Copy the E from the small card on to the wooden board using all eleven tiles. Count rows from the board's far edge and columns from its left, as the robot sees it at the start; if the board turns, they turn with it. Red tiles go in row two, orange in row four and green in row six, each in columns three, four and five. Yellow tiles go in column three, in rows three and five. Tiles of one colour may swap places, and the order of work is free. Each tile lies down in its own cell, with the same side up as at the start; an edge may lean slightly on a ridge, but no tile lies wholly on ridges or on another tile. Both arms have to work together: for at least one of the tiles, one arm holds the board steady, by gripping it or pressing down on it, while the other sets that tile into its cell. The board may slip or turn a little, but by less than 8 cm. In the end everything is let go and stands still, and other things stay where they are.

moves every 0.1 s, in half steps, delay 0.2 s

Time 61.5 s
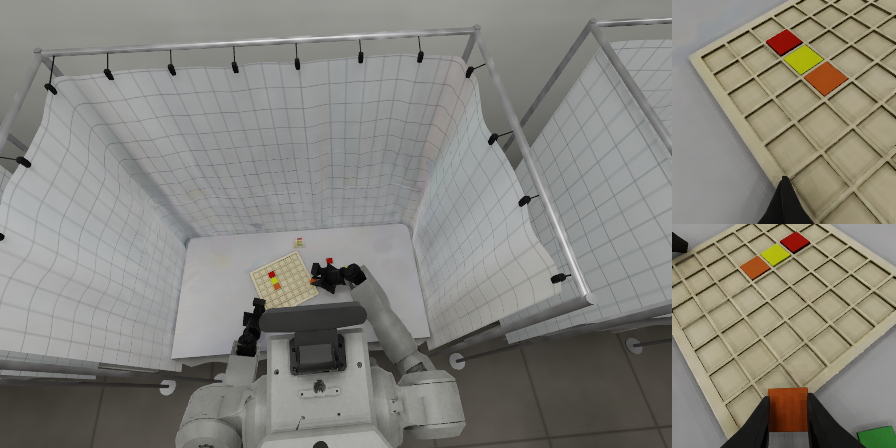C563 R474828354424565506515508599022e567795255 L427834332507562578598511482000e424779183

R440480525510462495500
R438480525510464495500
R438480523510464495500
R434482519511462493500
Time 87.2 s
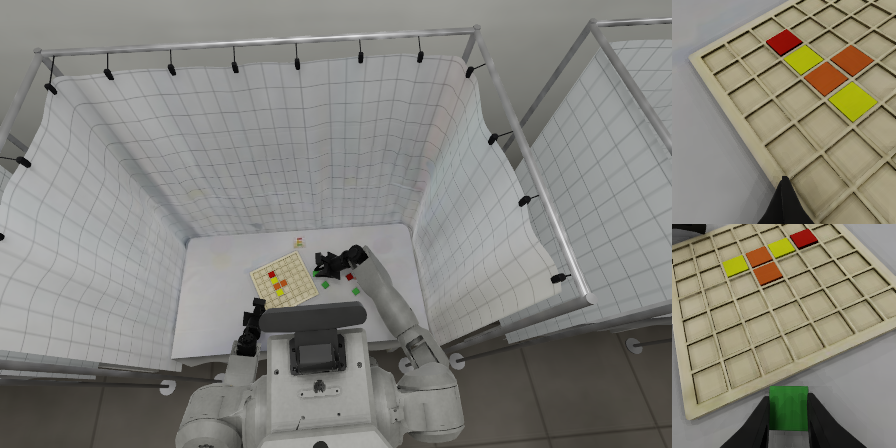C563 R477829362423562487491510599023e569792273 L427834332507562578598511482000e424779183

R448480476508480497500
R442480473508478497500
R438480471508478497500
R442482475510478495500
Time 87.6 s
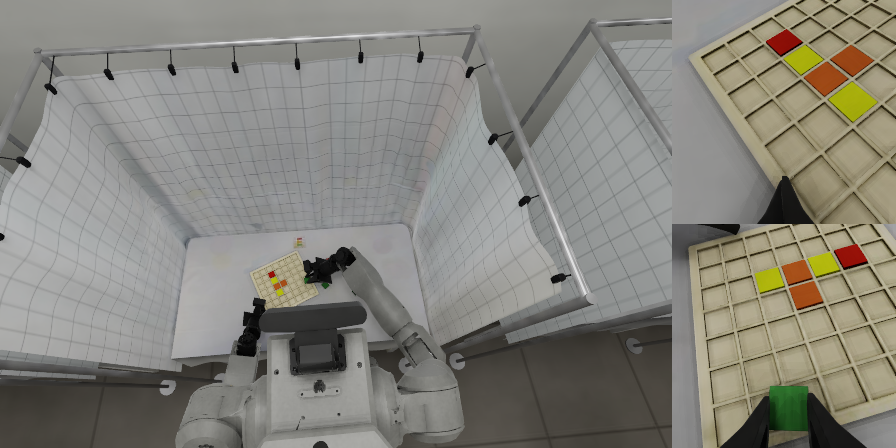C563 R468829354428566478478508597022e567792276 L427834332507562578598511482000e424779183

R449484480510480495500
R451486482511480493500
R459490485513480491500
R470488494510486495500
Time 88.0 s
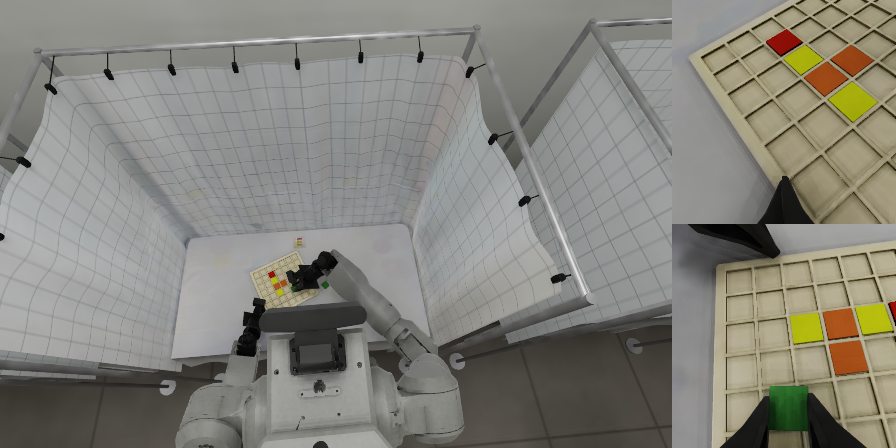C563 R456829346436571471463505593022e562791280 L427834332507562578598511482000e424779183

R480492502506492496500
R486502503506492496500
R488504503504494498500
R490502501
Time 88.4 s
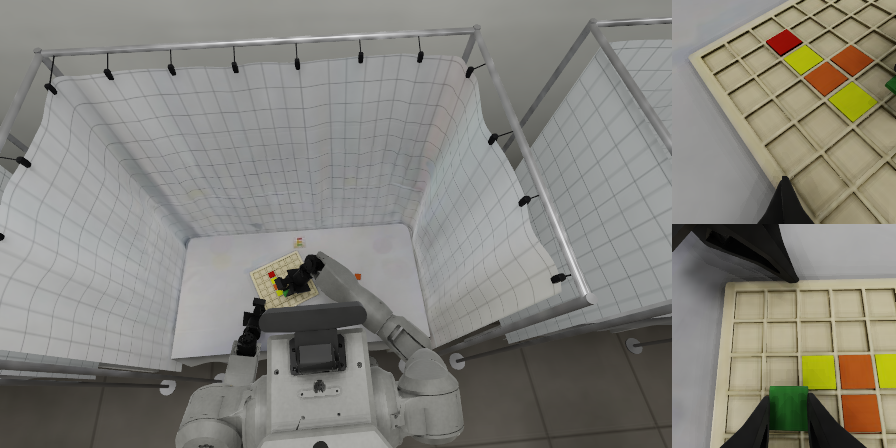C563 R449829342443576469454502589022e558791283 L427834332507562578598511482000e424779183

R492502501
R490500501
R490498499
R494496504
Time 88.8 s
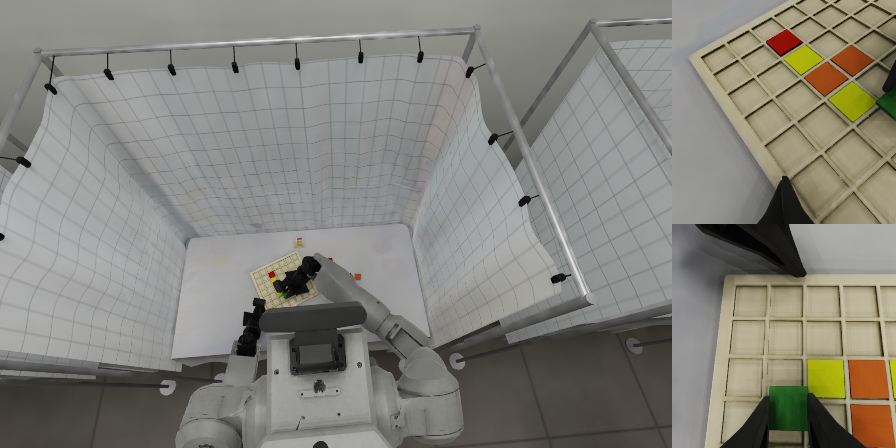C563 R448832340445577468452502588022e557791284 L427834332507562578598511482000e424779183

R496496504
R494500502
R494496504
R498494504
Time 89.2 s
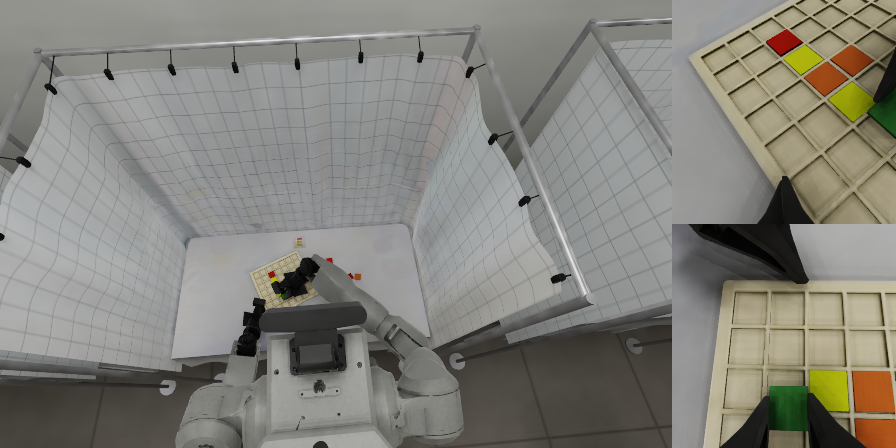C563 R447833340445577468452502588022e556791283 L427834332507562578598511482000e424779183

R499492508
R501492508
R501492508
R501492508
R501492508
R502494506
R500496504
hold
R502504498500502502500
R506508496502504502500
R507506492
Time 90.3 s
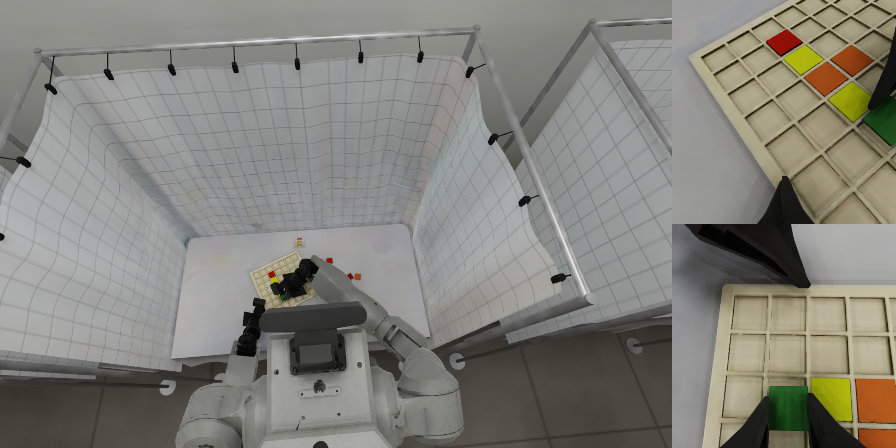C563 R446834339445577468452502588022e556791283 L427834332507562578598511482000e424779183

R503506484
R499504488
R492502493
R490500495
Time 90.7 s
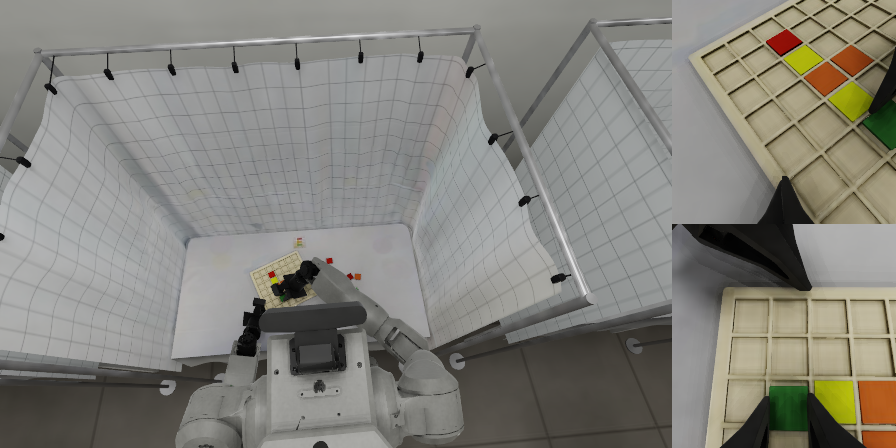C563 R446834338443576470453500588022e556792281 L427834332507562578598511482000e424779183

R490502495
R494502496
R494500496
R496500498
hold
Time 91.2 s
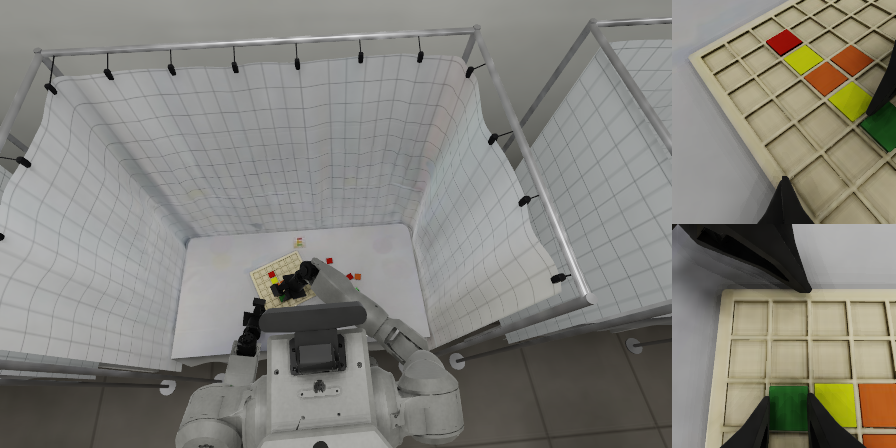C563 R445834338443576470453500589022e556792281 L427834332507562578598511482000e424779183

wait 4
R502500498500500500514
R502498500500500500510
R502490500498500500506
R500482500
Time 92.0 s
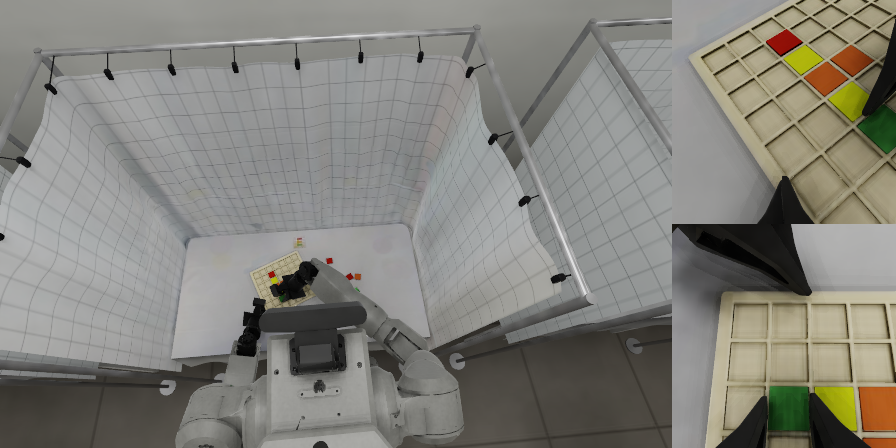C563 R445834338443576470454500589029e556792281 L427834332507562578598511482000e424779183

R510472503500506500500
R520466504500512502500
R544474505498524504512
R568494505496534502512
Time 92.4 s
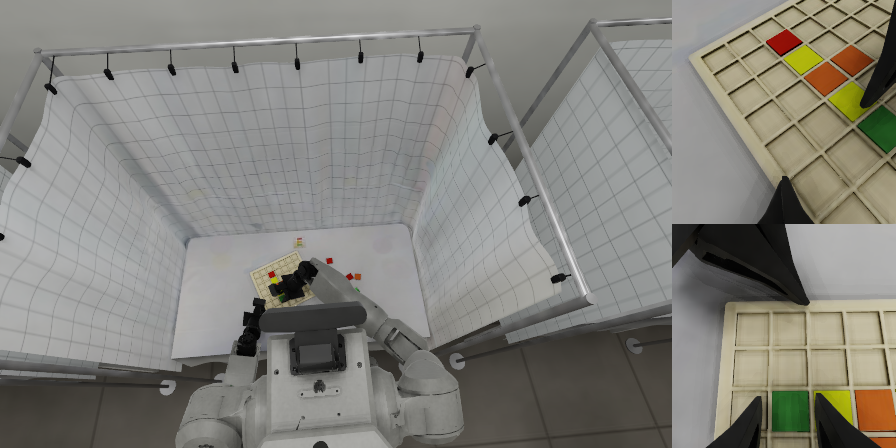C563 R444830337442576471456500590032e557792280 L427834332507562578598511482000e424779183

R582510500494536502507
R583512494494536504500
R551508494496522504500
R549504494496520504500
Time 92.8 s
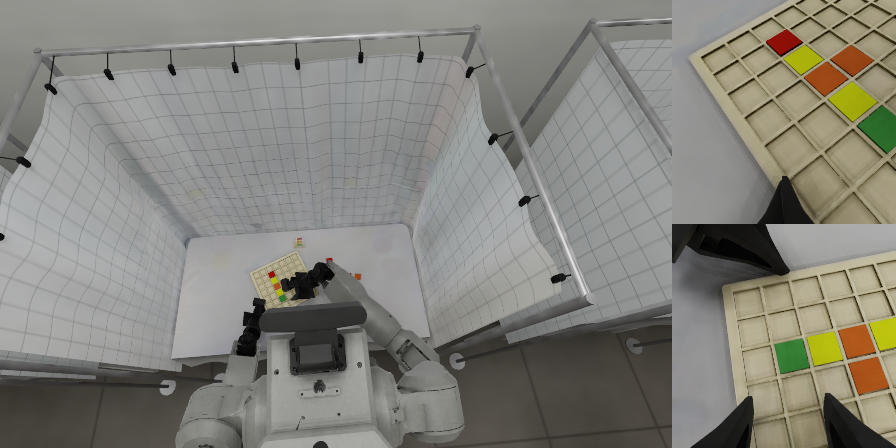C563 R456827340435574484477502597043e564793270 L427834332507562578598511482000e424779183

R560500505498530504500
R546498502498524504500
R549508488496520504500
R560506497496528504500
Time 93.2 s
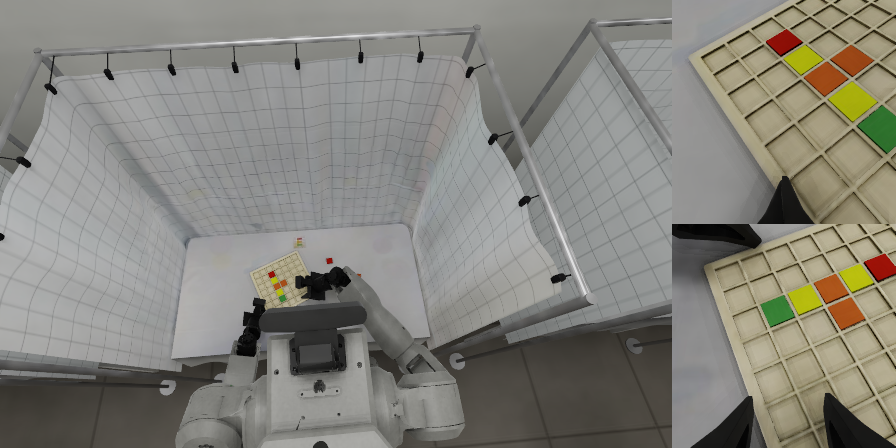C563 R467826342431572496496502600043e570794259 L427834332507562578598511482000e424779183

R550504502498524502500
R547506492496522504500
R558500499498530506500
R548502500500522504500
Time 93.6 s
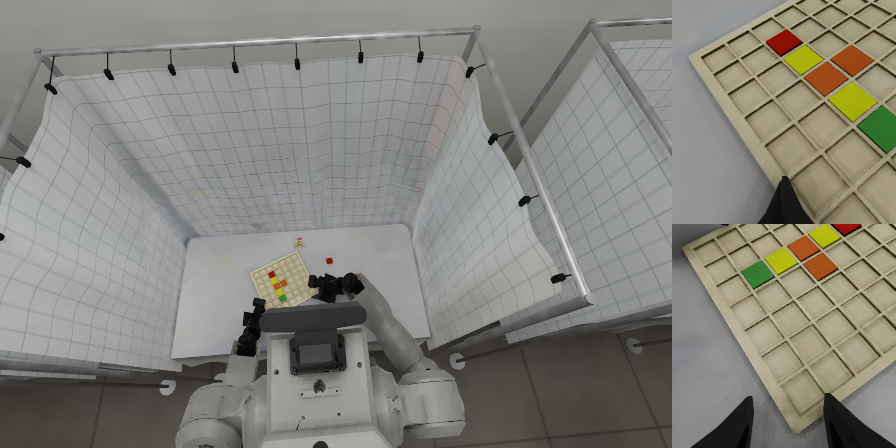C563 R477828342429571506512504599043e574793248 L427834332507562578598511482000e424779183

R543506489496520504500
R554500496498528506500
R546500502500524504500
R545508490498522504500
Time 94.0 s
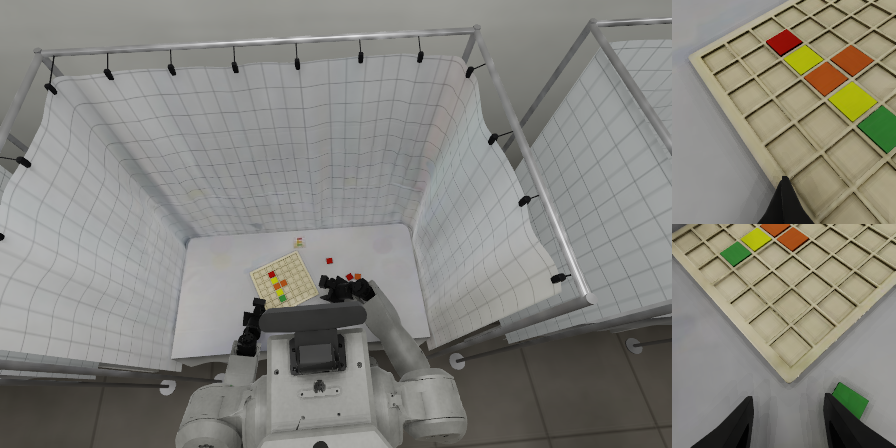C563 R487828343429569518529505595043e575792237 L427834332507562578598511482000e424779183

R552500496497528508500
R546500502500524504500
R543504493498522504500
R550500498500528506500
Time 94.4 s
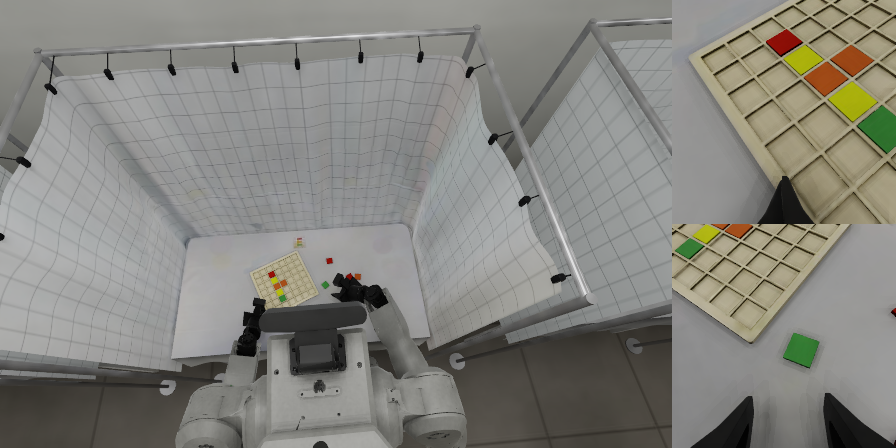C563 R499828345433567532547506588043e573791226 L427834332507562578598511482000e424779183

R544496503502524506500e468494453
R537508495500520504500
R532506497500520506500
R538506503500522506500
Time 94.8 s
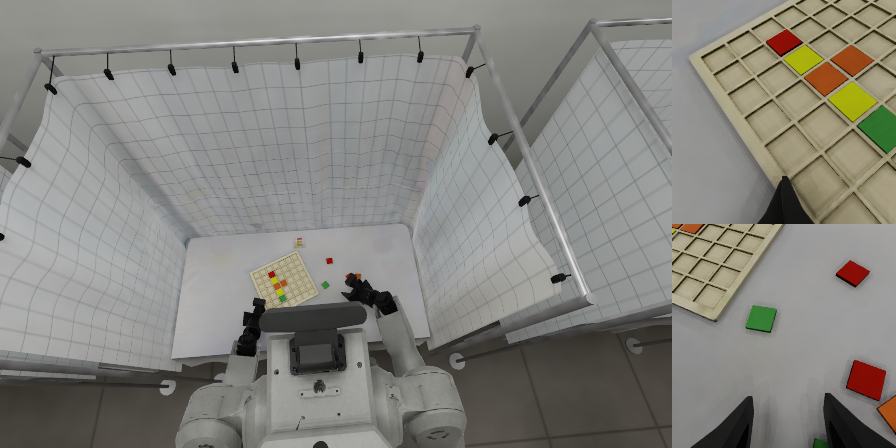C563 R508828345437565543561507579043e568790217 L427834332507562578598511482000e424779183

R526506498500514502500
R516504499502512502500
R520504504502514502500
R520506502502514504500
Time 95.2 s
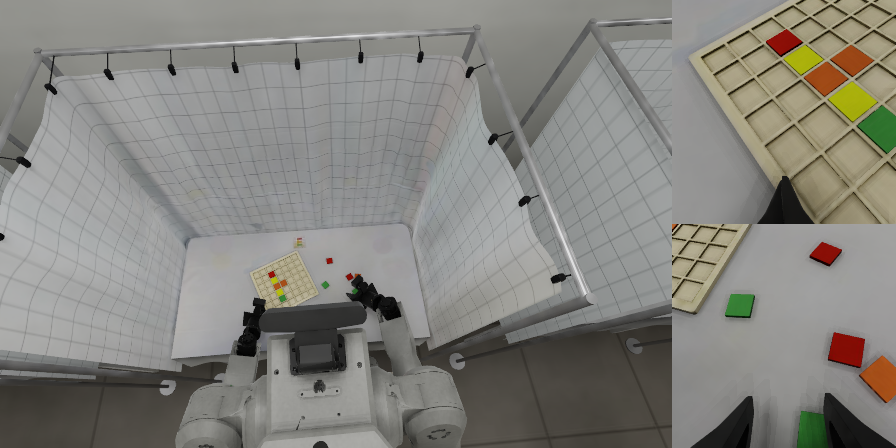C563 R514830345441564549569509572043e563789212 L427834332507562578598511482000e424779183

R516506499502512504500
R514506499500510502500
R510504499500506500500
R510504501500506502500
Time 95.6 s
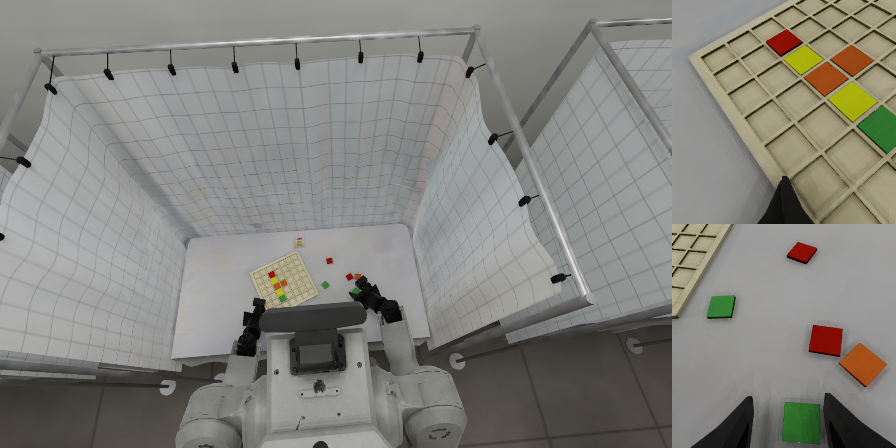C563 R517830346444562555575509566043e559788209 L427834332507562578598511482000e424779183

R514508501502510502500
R514508501502508500500
R504506496
hold
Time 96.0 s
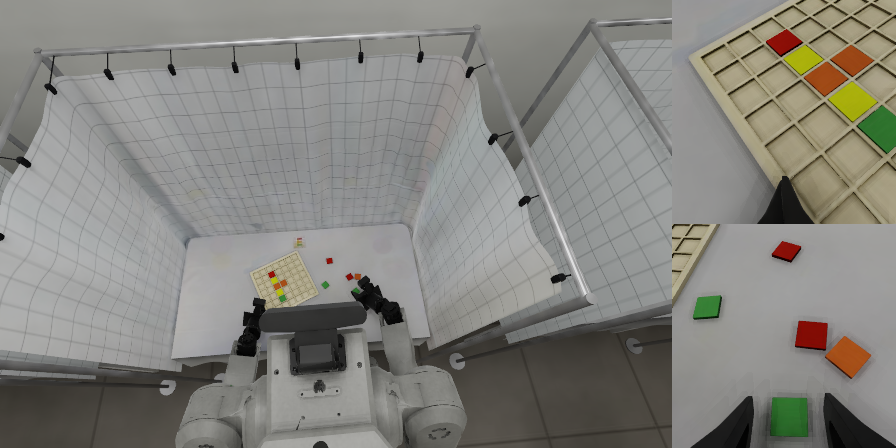C563 R519831347447561559578509562043e557788207 L427834332507562578598511482000e424779183

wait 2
R504506500500500500495
R504512500500500500495
R502516500
R502514504
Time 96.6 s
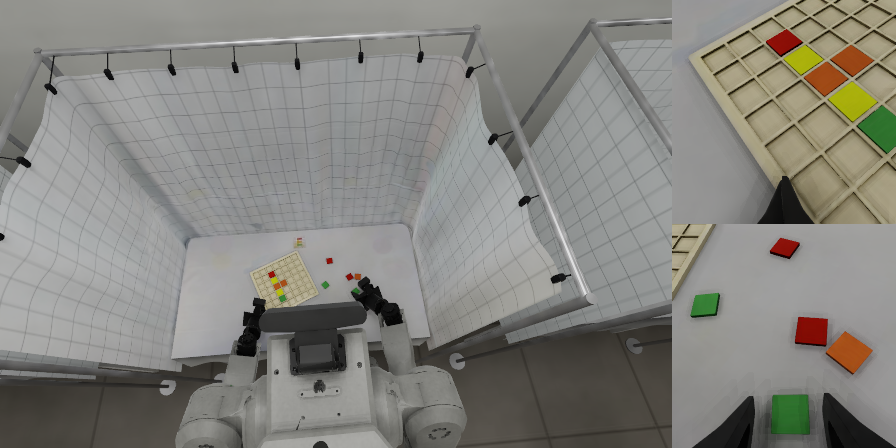C563 R519832346447561559579509561040e556788207 L427834332507562578598511482000e424779183

R500512506
R498510506
R498506506
R500504504500500500478
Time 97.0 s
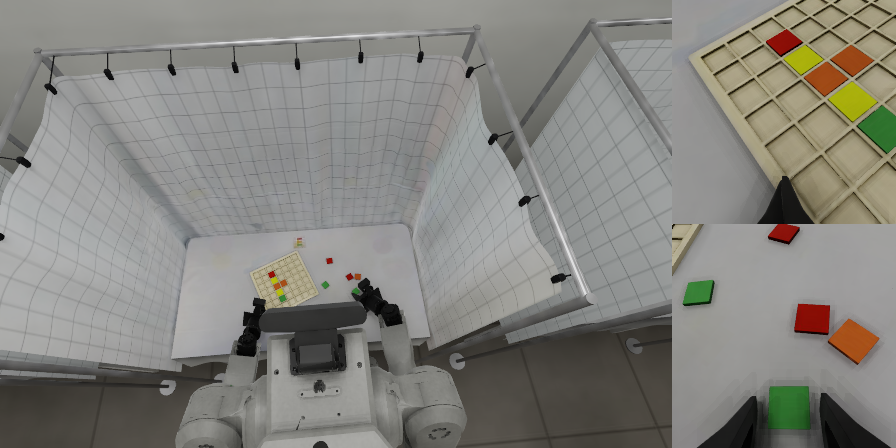C563 R519835346447562558578510561038e556788207 L427834333507562578598511482000e424779183

R500504502500500500478
R498502502500500500489
R500502502500500500494
R502502502500500500494
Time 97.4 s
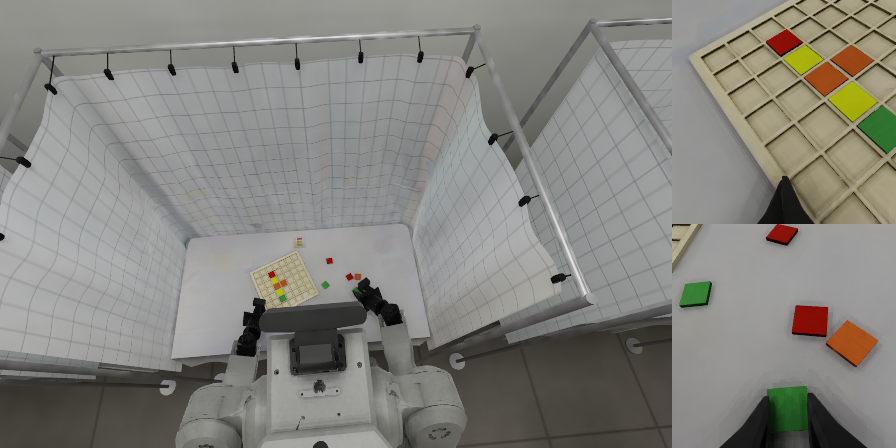C563 R519836347447561559579510561023e556788207 L427834333507562578598511482000e424779183

R502502502500500500494
R500502500500500500504
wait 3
R500486500
R500470500
R490456499500494500500
R480444500502488500500
R460458501502474498500
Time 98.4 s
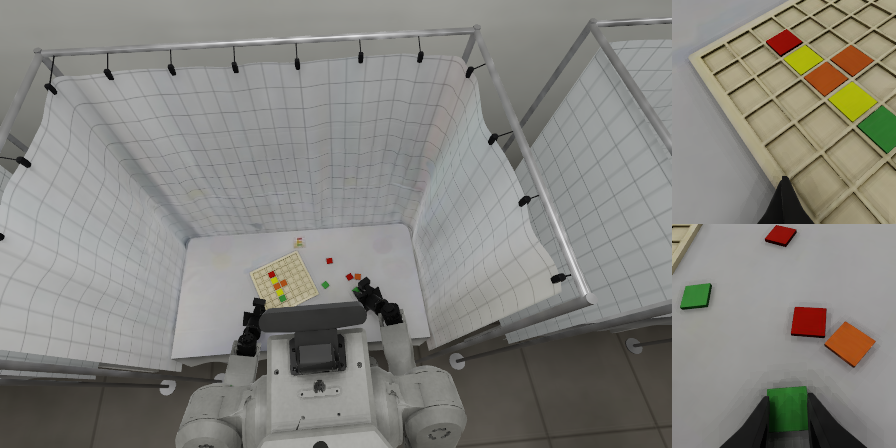C563 R519833347447562558579510561023e556788208 L427834333507562578598511482000e424779183

R446470504504464496500
R437480507504460496500
R439490509504462494500
R437494507504462494500
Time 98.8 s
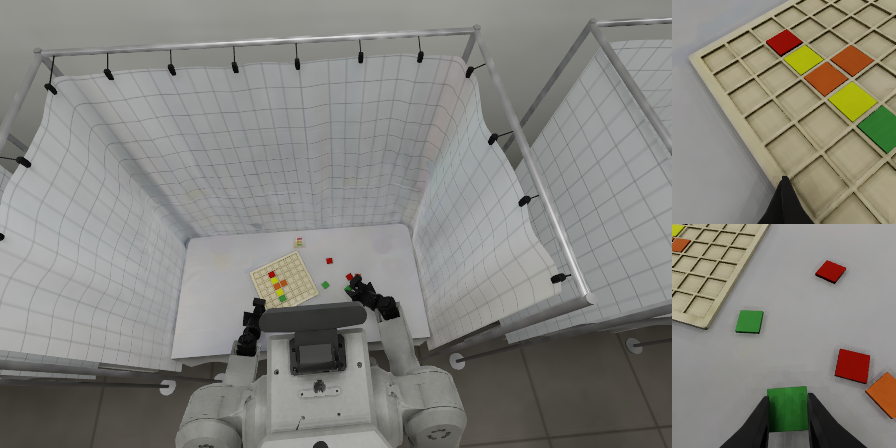C563 R509827346437561548566510575023e563789213 L427834333507562578598511482000e424779183

R433492507504460496500
R435492509504460494500
R435492511504460494500
R435490511504462494500
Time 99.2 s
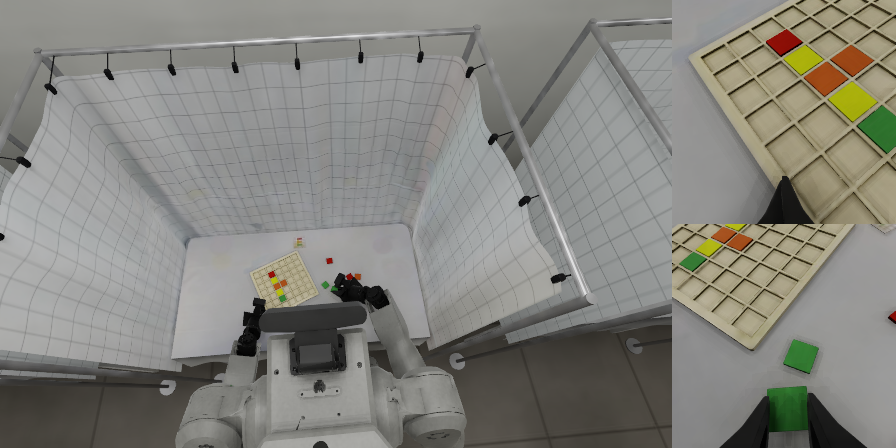C563 R495827345428563529543507590023e571792227 L427834333507562578598511482000e424779183

R435490513505462492500
R433490513505462492500
R433488513506460494500
R433488515507462492500
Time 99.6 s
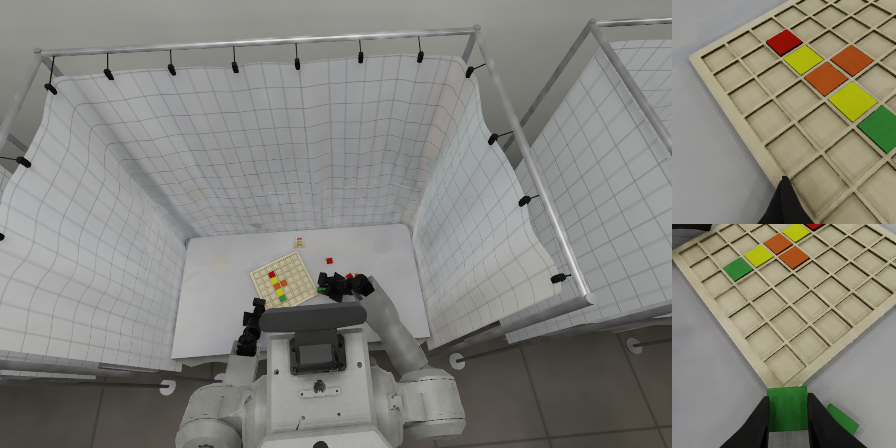C563 R481827345426566509517505598023e573793245 L427834333507562578598511482000e424779183

R433490513507462492500
R433490513507462492500
R437492513509462493500
R455488510506476496500
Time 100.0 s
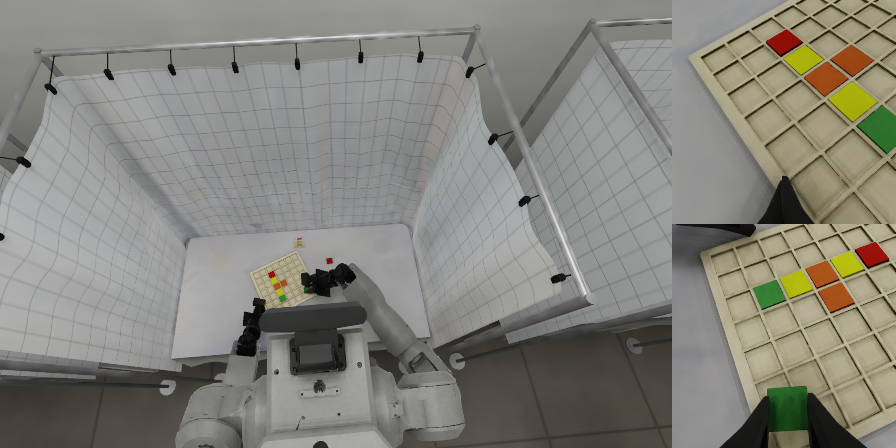C563 R468828345430571490489502599023e571793263 L427834333507562578598511482000e424779183

R463492509504480496500
R468504501504474494500
R476504502504480496500
R483500509504490498500
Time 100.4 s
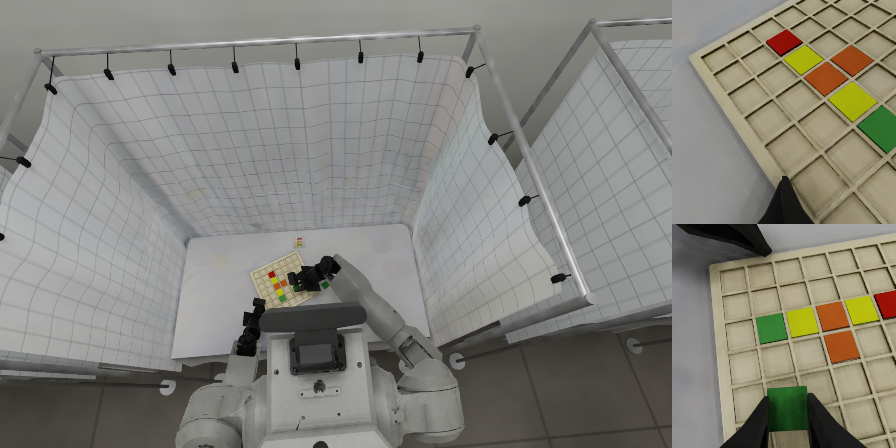C563 R459828345436574480470500595023e565792275 L427834333507562578598511482000e424779183

R486506503502490498500
R484510495502494500500
R483510489
R485508487
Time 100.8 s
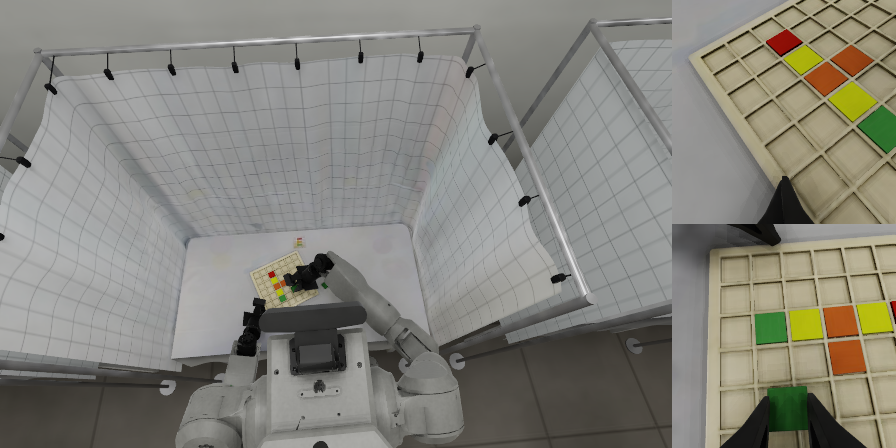C563 R457830346440576476462499592023e563791280 L427834333507562578598511482000e424779183

R485508485
R485508485
R491504489
R491504489
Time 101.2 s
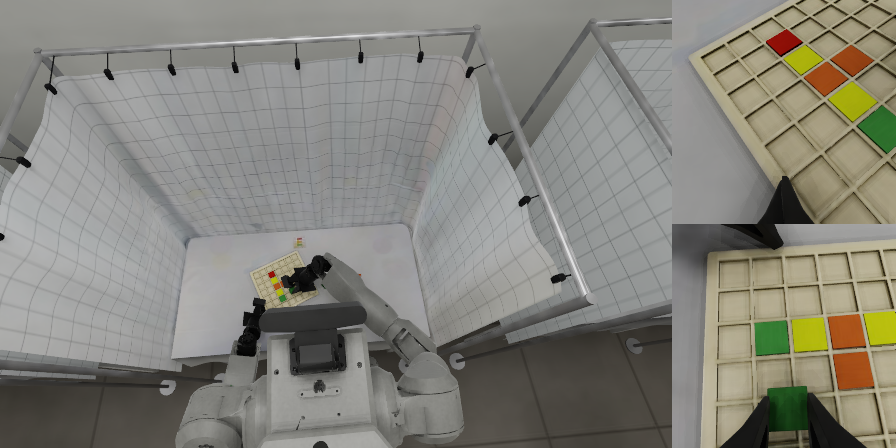C563 R454832345440576476462499592023e562791280 L427834333507562578598511482000e424779183

R489504489
R491504489
R493500491
R496498494
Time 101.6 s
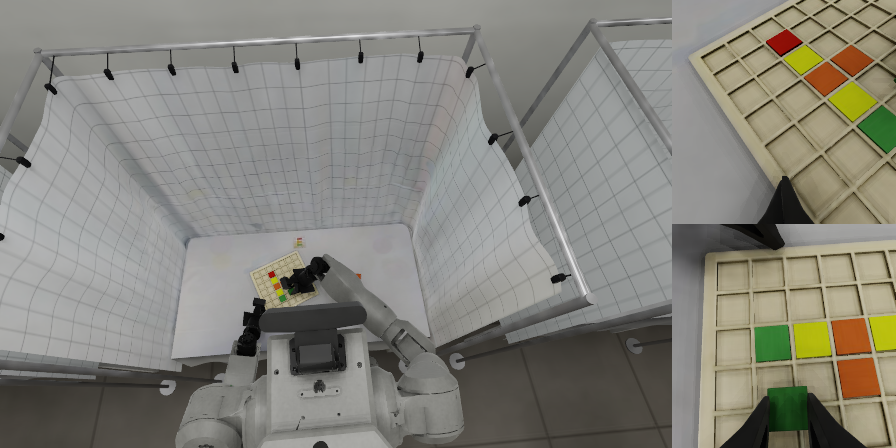C563 R453833344440576476462499592023e561792279 L427834333507562578598511482000e424779183

R496498496
R496498496
R496498496
R496498496
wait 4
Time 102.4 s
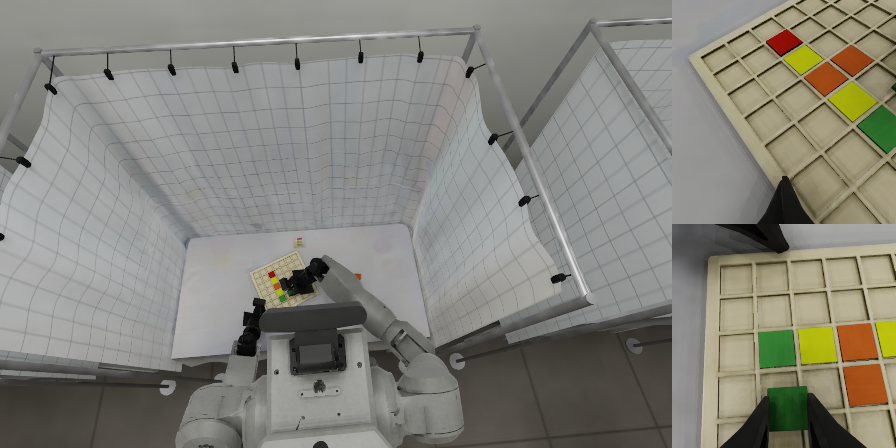C563 R453833343440576476461499592023e561792279 L427834333507562578598511482000e424779183

R502504498500496500500
R504506496498492500500
R504506496
R506504498
R504502496
R502502494
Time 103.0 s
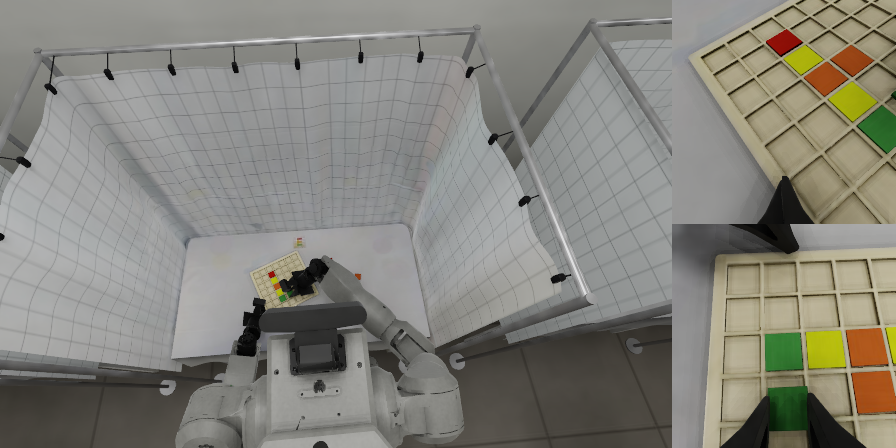C563 R452834342440576474459499591022e560792279 L427834333507562578598511482000e424779183

R496502494
R493502491
R491502491
R491502491
R492502493
R496500496
